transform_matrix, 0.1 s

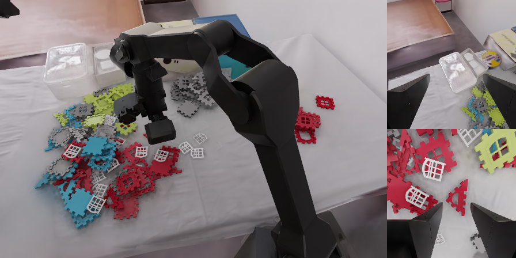R 268 -10 38, 0 1 -100, 89 45 1, 43. L 353 345 278, 76 2 -65, 1 -100 -1, 86. Camera -97 -156 501, 63 9 -77, 15 -99 1
right matrix: -0.450 0.893 0.002 0.268 0.893 0.450 0.010 -0.010 0.008 0.006 -1.000 0.038; gripper: 0.043
left matrix: 0.651 0.013 0.759 0.353 -0.003 -1.000 0.020 0.345 0.759 -0.015 -0.651 0.278; gripper: 0.086

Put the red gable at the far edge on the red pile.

right matrix: -0.461 0.888 -0.004 0.269 0.888 0.461 0.009 -0.009 0.010 0.001 -1.000 0.018; gripper: 0.044
left matrix: 0.651 0.012 0.759 0.353 -0.003 -1.000 0.019 0.345 0.759 -0.014 -0.651 0.278
